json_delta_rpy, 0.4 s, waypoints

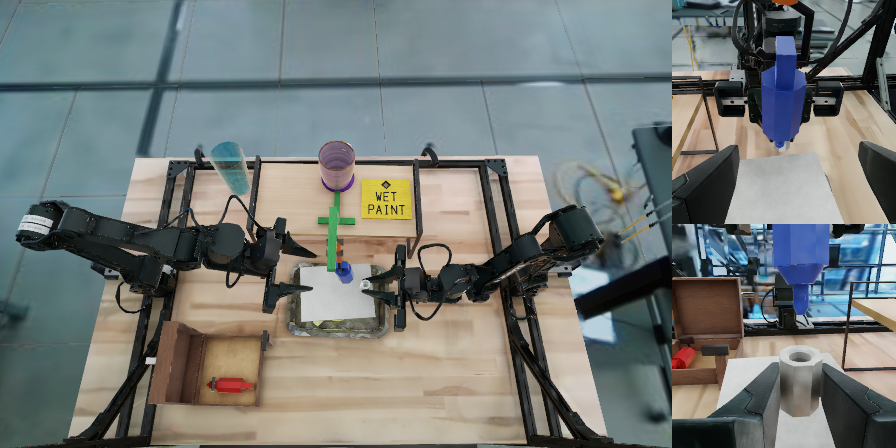R -44 -68 160, 7 100 -1, 100 -7 0, 20. L -41 56 252, -6 -95 -29, -100 6 4, 65. Camera -300 -7 1038, 42 1 -91, 0 -100 -1

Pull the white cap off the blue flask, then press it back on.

{"right": {"position": {"x": -0.1, "y": 0.0, "z": -0.2}, "grip": 0.00}, "left": {"position": {"x": 0.1, "y": 0.0, "z": 0.0}, "grip": 0.82}}
